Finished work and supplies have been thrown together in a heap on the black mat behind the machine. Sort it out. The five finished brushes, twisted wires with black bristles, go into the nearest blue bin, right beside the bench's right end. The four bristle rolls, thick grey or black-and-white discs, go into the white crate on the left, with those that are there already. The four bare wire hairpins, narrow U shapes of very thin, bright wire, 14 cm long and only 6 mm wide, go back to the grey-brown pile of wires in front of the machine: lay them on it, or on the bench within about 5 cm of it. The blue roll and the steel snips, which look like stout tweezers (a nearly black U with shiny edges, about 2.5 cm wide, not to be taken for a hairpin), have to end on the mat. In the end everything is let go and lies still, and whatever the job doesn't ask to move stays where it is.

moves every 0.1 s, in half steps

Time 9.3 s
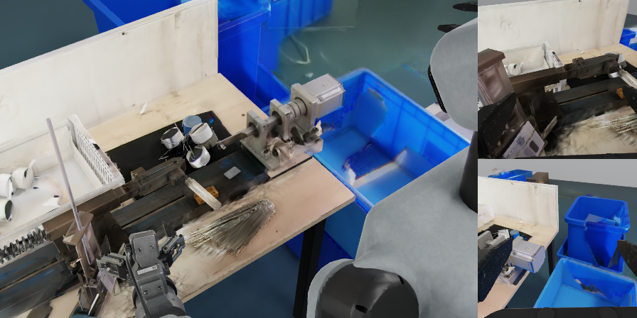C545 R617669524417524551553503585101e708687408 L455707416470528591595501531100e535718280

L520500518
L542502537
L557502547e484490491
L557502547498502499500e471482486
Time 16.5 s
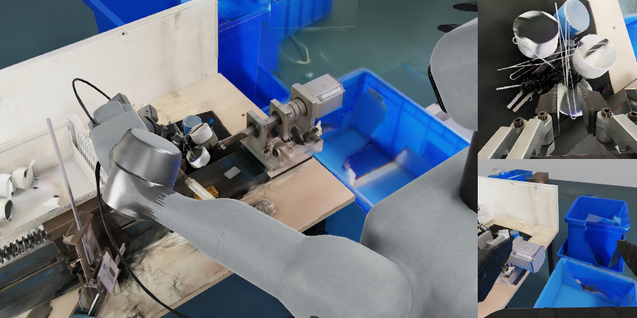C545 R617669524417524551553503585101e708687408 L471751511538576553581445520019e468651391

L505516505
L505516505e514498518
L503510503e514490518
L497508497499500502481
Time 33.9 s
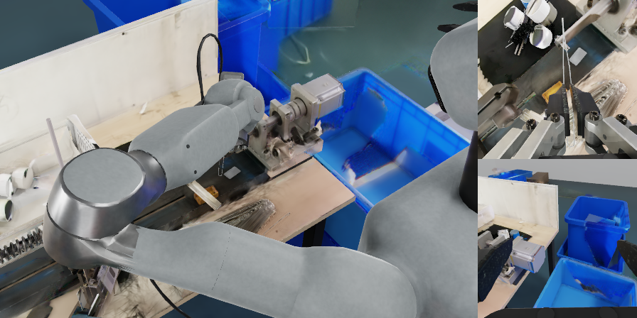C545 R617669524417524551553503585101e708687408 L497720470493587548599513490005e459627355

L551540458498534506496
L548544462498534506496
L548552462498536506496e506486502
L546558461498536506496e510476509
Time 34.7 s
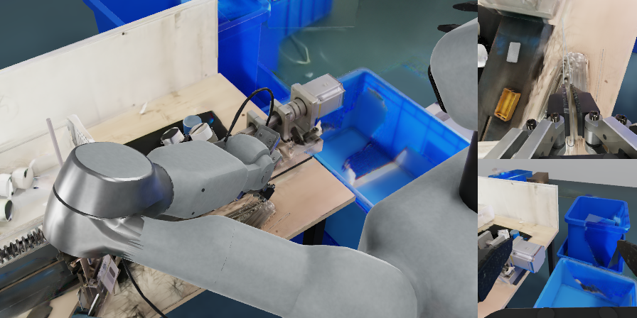C545 R617669524417524551553503585101e708687408 L515740458510587549579523443005e460624357

L521568471498534508496
L518570472498532506496
L511546482497518503496
L507542483497516503496e507500527
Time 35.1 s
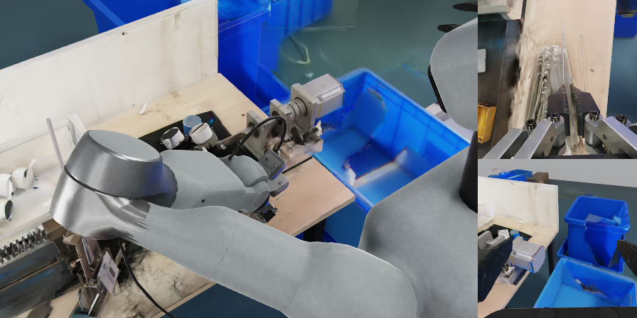C545 R617669524417524551553503585101e708687408 L519750454515587547565527429005e462624363

L510544488499522504496e508502531
L505548483497520503496
L503528490498510501496
L500524492498504501496
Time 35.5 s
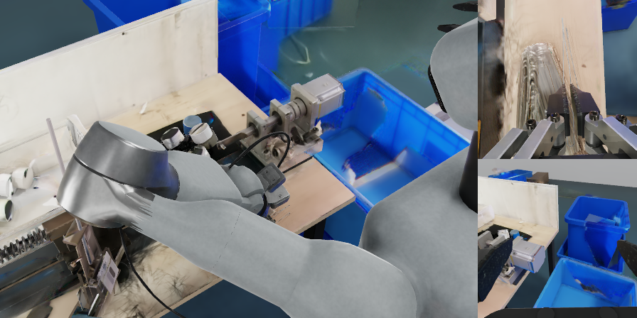C545 R617669524417524551553503585101e708687408 L520757452518588545556528422005e462625368

L504526495
L502526492500502500496
L502522494
L502520494498502499496
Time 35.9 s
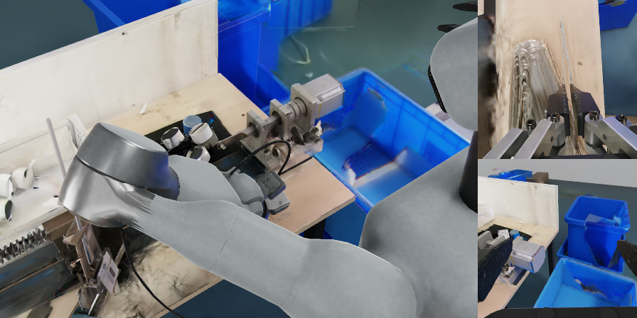C545 R617669524417524551553503585101e708687408 L520761452519588545555528421005e462627369

L501518496
L502518494
L502518494500502500496
L503512497
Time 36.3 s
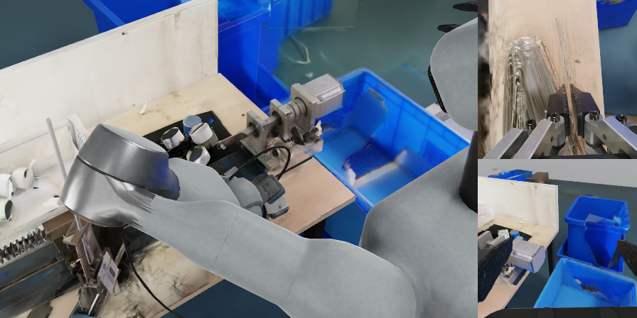C545 R617669524417524551553503585101e708687408 L520763451519588544554528421005e462629371

L503506497
L502502499
L503502497
L503504497
L502502499
L501502498
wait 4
L500500500500500500514
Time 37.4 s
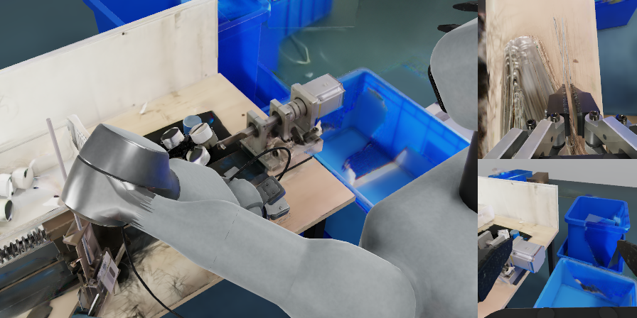C545 R617669524417524551553503585101e708687408 L520764451519588544554528421005e462629371

L500498500500500500513
L500492500500500500510
L500484500
L500444500
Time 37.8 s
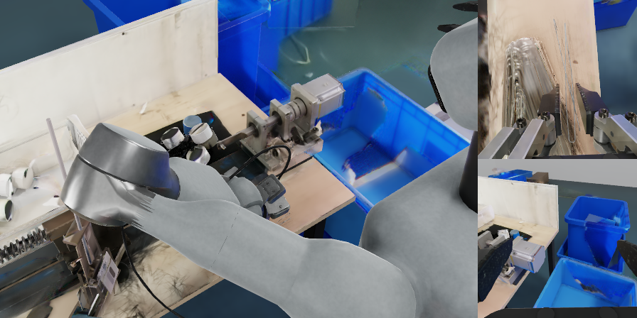C545 R617669524417524551553503585101e708687408 L520761450520588543554527420016e463626369

L500406500
L498388514
L494388521
L486398534503490497518
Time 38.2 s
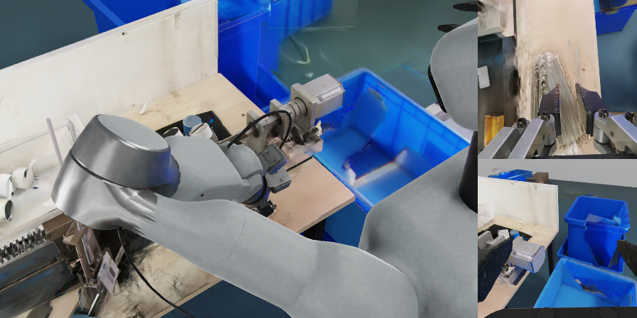C545 R617669524417524551553503585101e708687408 L520741452520588543555526421019e465615360

L482406543507478491518
L477412552507472490532
L473412559505468489523e514470481
L470410568507468490535e519466491
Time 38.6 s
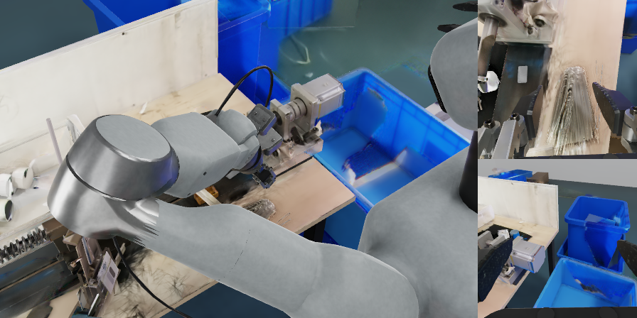C545 R617669524417524551553503585101e708687408 L516724462518585549573522436055e466610354

L468410568507470490524
L480446540505482495515
L491480518e508488500
Le506492502
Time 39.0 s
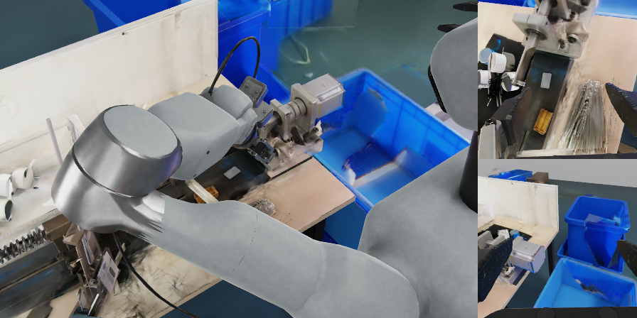C545 R617669524417524551553503585101e708687408 L512715470515583554580521445074e468607353

hold
hold
hold
L501498502500502500500e500500500
L508496508502506501500e496506505
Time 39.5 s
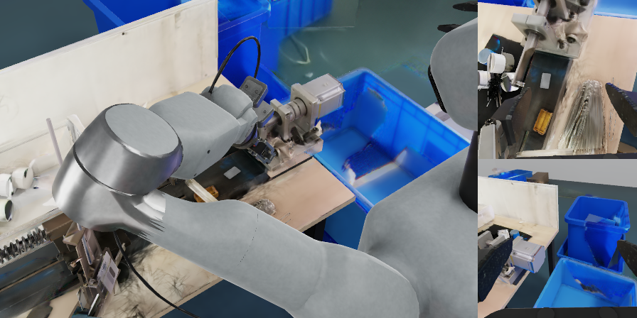C545 R617669524417524551553503585101e708687408 L512715470515583554580522444074e468607354

L513492520503510503500e494512513
L520492531505516504500e492518523
L528490541507520506500e491524531
L532488549507524506500e490530537
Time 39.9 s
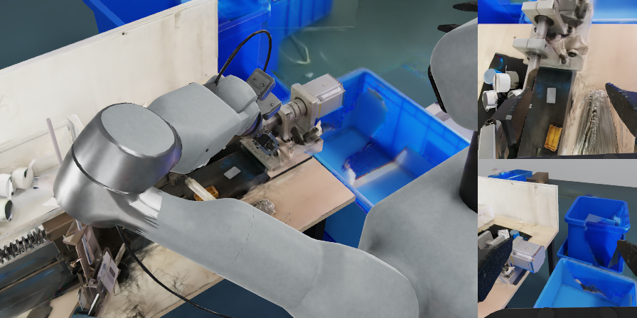C545 R617669524417524551553503585101e708687408 L517713476519581555571527435074e467611358

L537484554509526507500e489538540
L533482561510524507500e486546542
L536482564510526507500e487552546
L533480567512526508500e489558547
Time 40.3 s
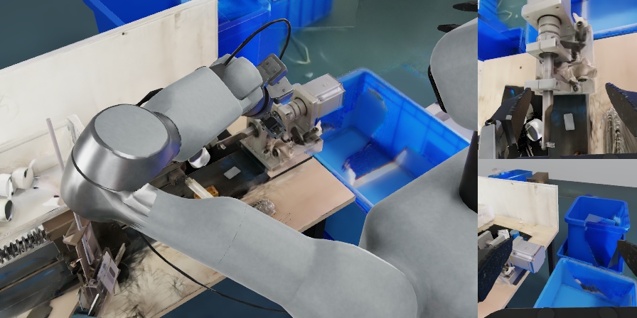C545 R617669524417524551553503585101e708687408 L524709488524579557555537425074e464620367

L524480571512522510500e489564547
L515480573512518510500e491572547
L506480574512516508500e491578545
L494484573510512507500e494582542
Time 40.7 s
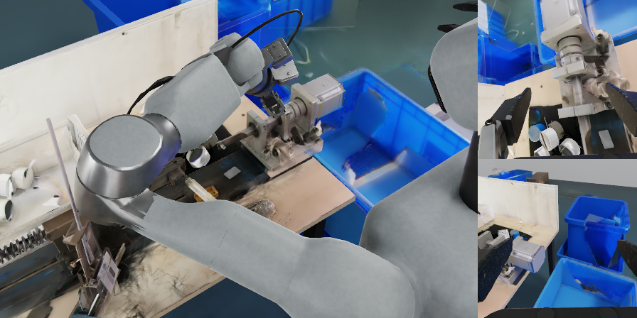C545 R617669524417524551553503585101e708687408 L526705503526576560539548422074e463635376

L478490571510504507500e497586539
L464496567509500505500e501588534
L450506561505496504500e504590530
L435516554501490502500e509592527
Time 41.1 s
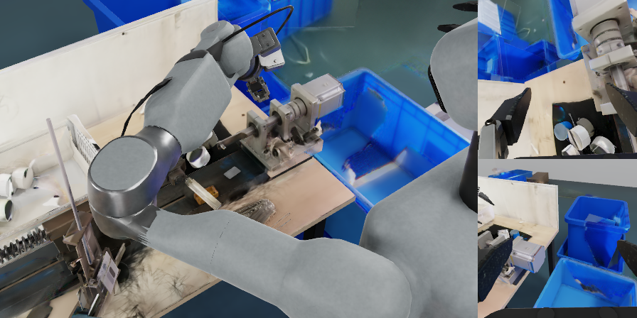C545 R617669524417524551553503585101e708687408 L517705516521574564536555425074e463652382

L423528543498486501500e512592522
L414542532496482501500e514590516
L409556522492480498500e518588511
L410568508488480497500e519584507
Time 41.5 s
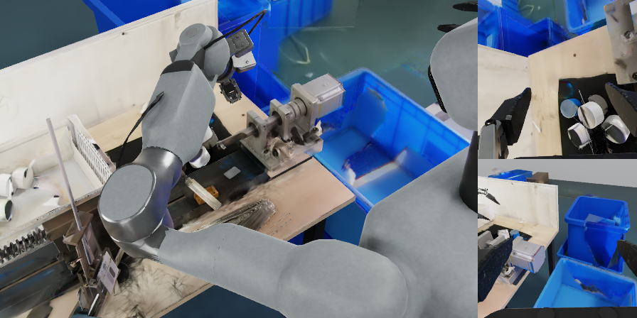C545 R617669524417524551553503585101e708687408 L498713522511577563543554428074e466669385

L409576497487478494500e520578504
L416580487487478494500e519572499
L424584476485480494500e519564497
L437582472485482494500e519556497
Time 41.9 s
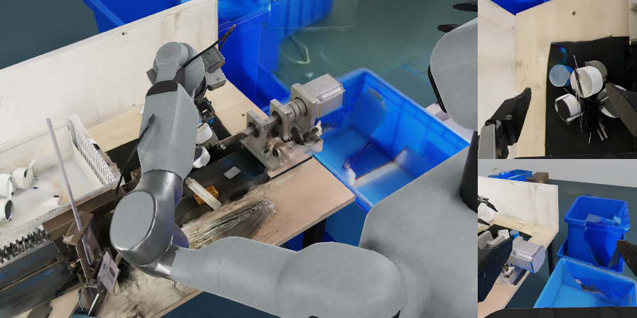C545 R617669524417524551553503585101e708687408 L481729519504582557555546430074e469683385

L446574470485484494500e518548497
L460562472487486494500e516538496
L472546480491490495500e511528497
L487530486495494496500e507516498
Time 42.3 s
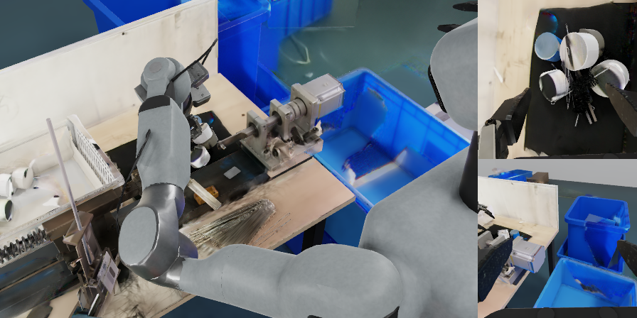C545 R617669524417524551553503585101e708687408 L473740514501586551562539432074e472689385

L496514493e502508499
L499506498
hold
L501504498
L501504498
L501504498
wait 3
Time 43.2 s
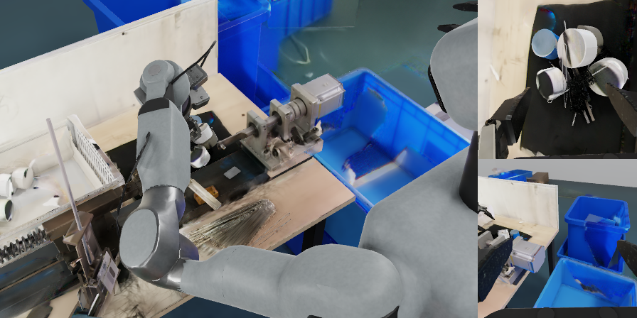C545 R617669524417524551553503585101e708687408 L472741514501586550562539432074e473690385

hold
L499514510494502500460
L498526520488504499460
L497528526487504501460
